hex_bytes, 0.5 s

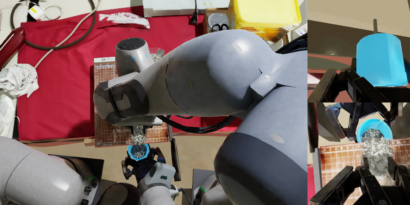R -51 846 185, 1 91 -41, -100 0 -2, 35. L -54 918 130, -27 66 70, -93 0 -36, 72. Camera 907, 0 95 32, 100 0 0

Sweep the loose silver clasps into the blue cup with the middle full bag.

899810738800800800FFD800800800800800800A4A
